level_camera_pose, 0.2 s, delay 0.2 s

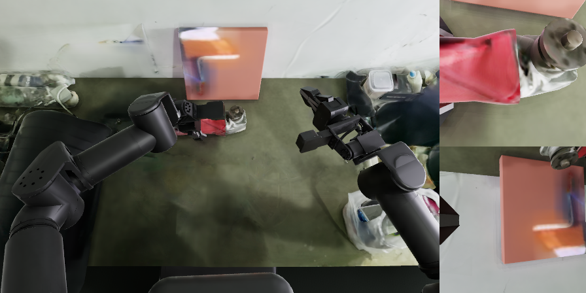R 244 661 408, -42 28 87, 1 -95 31, 0. L -54 839 390, 33 92 22, 3 22 -97, 70. Camera 859, 0 94 35, 100 -1 0
R561665352458528587501405531000 L486710348533592522503522403070

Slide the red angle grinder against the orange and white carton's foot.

L490705351533592523504523403029
